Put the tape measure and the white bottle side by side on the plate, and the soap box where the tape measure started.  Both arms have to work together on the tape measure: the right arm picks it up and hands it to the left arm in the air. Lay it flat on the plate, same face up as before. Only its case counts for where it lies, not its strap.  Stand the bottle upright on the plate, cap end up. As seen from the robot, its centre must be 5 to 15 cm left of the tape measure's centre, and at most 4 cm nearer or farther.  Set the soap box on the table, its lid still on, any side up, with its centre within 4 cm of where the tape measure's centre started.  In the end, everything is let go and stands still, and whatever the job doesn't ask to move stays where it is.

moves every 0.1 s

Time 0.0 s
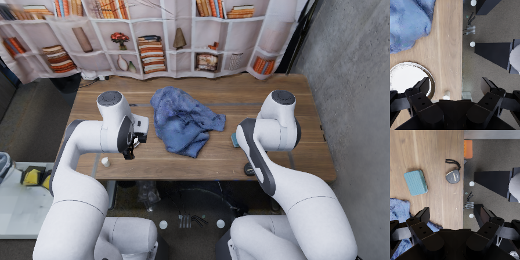C560 R564725362499600502499502400085e564642243 L438725360500600501500501400085e438643240

R500510503499494501500
R501519506498488503500
R502532511498478506500
R502536513499471508500
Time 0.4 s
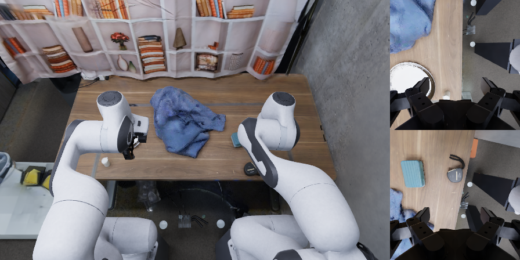C560 R564734365494600498523500403085e566640250 L438725360500600501500501400085e438643240

R502535512498468509500
R501531511497468508500
R501526511495468508500
R501525511495468507500
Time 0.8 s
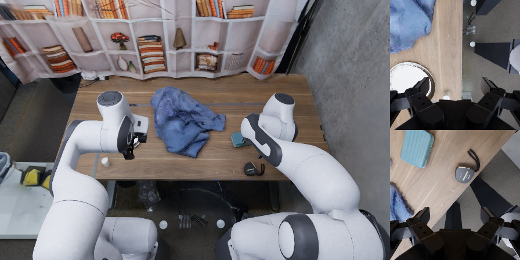C560 R564747368486598488566500425085e570636266 L438725360500600501500501400085e438643240

R502525509493468506500
R502525509493468506500
R502524509492468505500
R503524509492468504500
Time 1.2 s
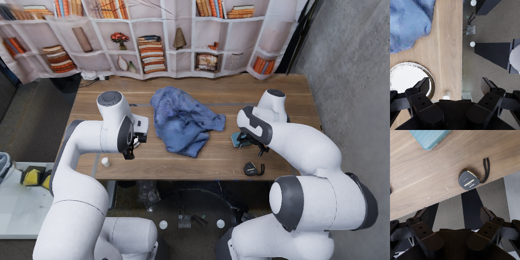C560 R565757371489595471593500464085e568635286 L438725360500600501500501400085e438643240

R503526508492468502500
R503527509492468501500
R504529509491468500500
R504530508491467499500
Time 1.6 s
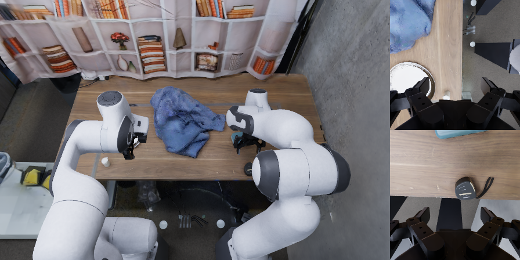C560 R566769374505591458599500511085e561639304 L438725360500600501500501400085e438643240

R506537508492468498500
R506542506493470498500
R507537501496483499500
R506528496499496499500
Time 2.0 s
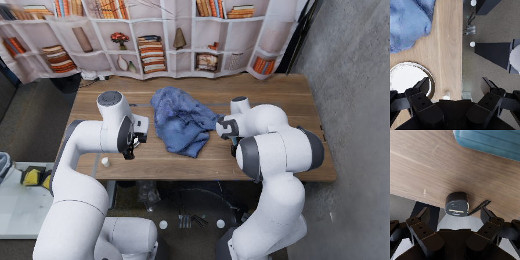C560 R568785374522587455590500543085e555645318 L438725360500600501500501400085e438643240

R505510497
R502503498
hold
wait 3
R502506495
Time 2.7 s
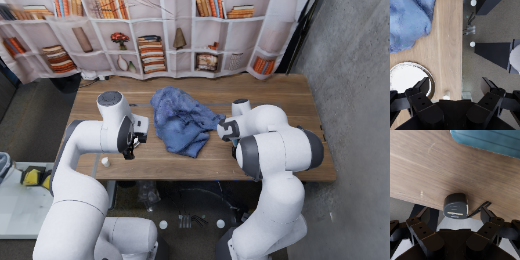C560 R569787374521587455591500542085e555645319 L438725360500600501500501400085e438643240

R505512490
R508521485
R509524485
R506520489
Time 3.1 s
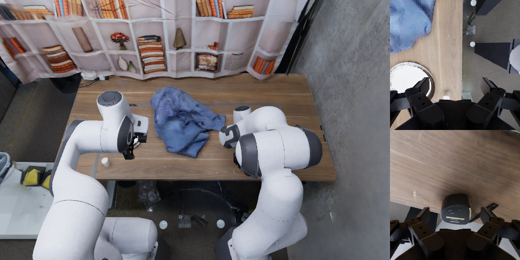C560 R571794368521587455591500542085e555646321 L438725360500600501500501400085e438643240

R504515493
R502508497500500500460
R502505498500500500460
R501502500500500500460
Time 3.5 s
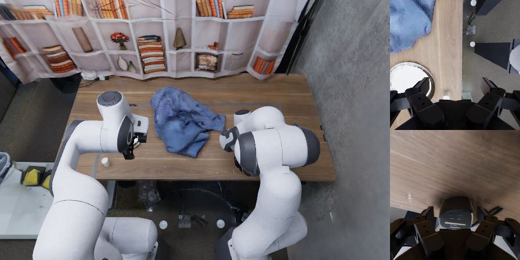C560 R572797366521587455591500542068e555647323 L438725360500600501500501400085e438643240

R501501500500500500460
R501501500500500500460
R501501500500500500460
R500494500500500500460
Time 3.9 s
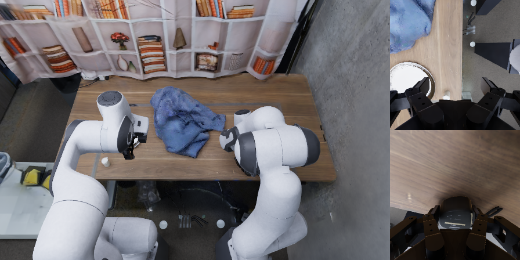C560 R572797367521587455591500542051e555647322 L438725360500600501500501400085e438643240

R500487500500500500460
R500474500500500500460
R500466499
R501470498
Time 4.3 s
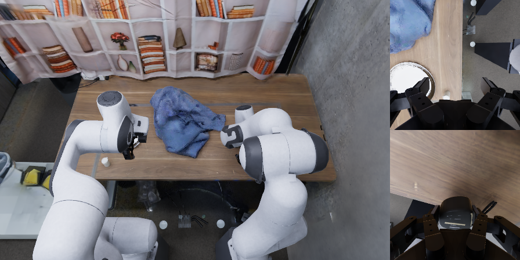C560 R572789367521587455591500543051e557644317 L438725360500600501500501400085e438643240

R501478498
R501491499
R500496499
hold
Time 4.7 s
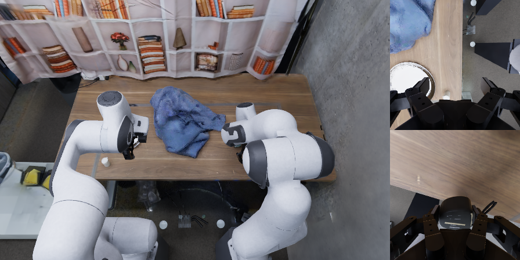C560 R572784367521587455591500542051e558642312 L438725360500600501500501400085e438643241

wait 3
R491494502500504500490 L504500503499500499500
R483489504500507500490 L508500505498500498500
R466480508500516501490 L516501511498500496500
R455474510500525500490 L521501515499500494500
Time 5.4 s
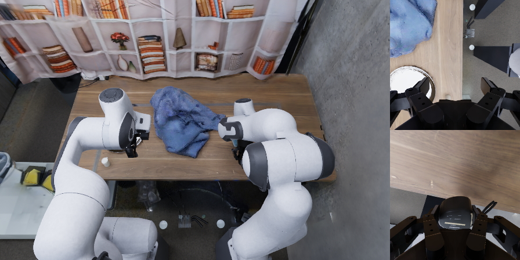C560 R563778368513587452597499525051e558641311 L443725363504600500499500400085e437641245

R452472511499530501490 L529501521500499489500
R455473511499532501490 L534501523500499485500
R460477509500533501490 L536501525499500483500
R462478509500532501490 L536501525499500482500
